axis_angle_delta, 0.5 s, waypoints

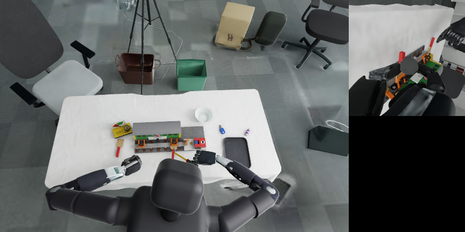R 268 -96 123, 7 81 -59, -13 59 80, 19, tips 17 20 127, 21 70 146, 6 39 86, -11 34 83, -29 33 81. L 279 214 84, 82 -1 -57, -2 -100 -1, 28, tips -35 9 128, -33 69 144, -11 34 85, 6 36 82, 22 39 80. Camera -10 -12 1197, 46 2 -89, 7 -100 2

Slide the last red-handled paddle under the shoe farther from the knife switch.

right position: 0.0 0.0 0.0; gripper: 0.0; thumb: 0.0 0.0 0.0; index: 0.0 0.0 0.0
left position: 4.0 12.6 -3.3; rotation: -0.11 0.43 0.89 2.6; gripper: 3.6; thumb: 0.0 0.1 0.0; index: 0.0 -0.1 0.0; ring: 0.0 0.0 0.0
